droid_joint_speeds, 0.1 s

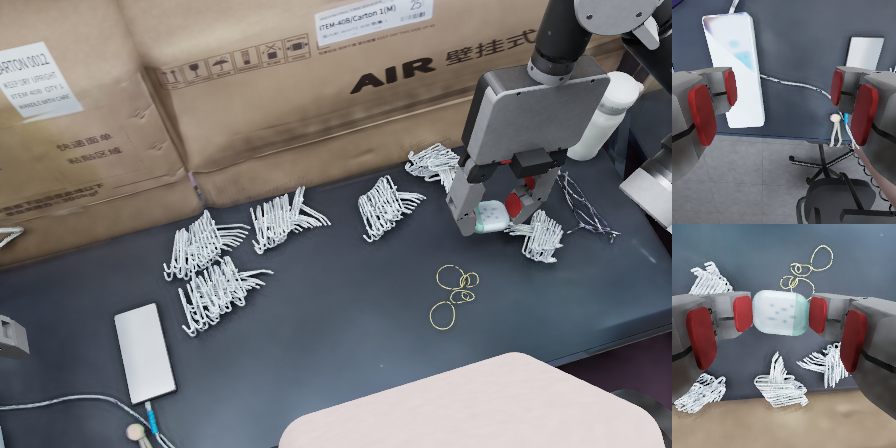R joints -30 88 -132 82 62 -126 63, 353 -276 119, -21 11 -97, 5 99 10, 55. L joints -147 -72 116 -114 -72 147 -72, 339 428 172, -1 0 -100, 4 -100 0, 105. Camera 82 36 897, 38 -11 -92, -29 -96 0

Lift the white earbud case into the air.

[0.36, 0.89, -0.45, -0.38, -0.05, 0.57, 0.94, 0.48, 0.00, 0.00, 0.00, 0.00, 0.00, 0.00, 0.00, 0.00]
